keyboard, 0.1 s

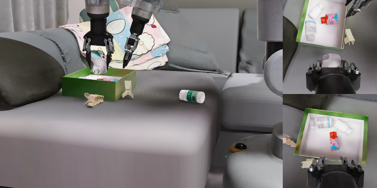R -61 186 1461, -31 95 3, 11 0 99, 51. L -141 170 1276, -4 96 28, 99 7 -11, 56. Camera 297, 0 20 98, 100 0 0

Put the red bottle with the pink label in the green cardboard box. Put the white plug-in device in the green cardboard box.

R> d14 s8 e2 l1 z3 L> a1 w15 i1 e2 x41
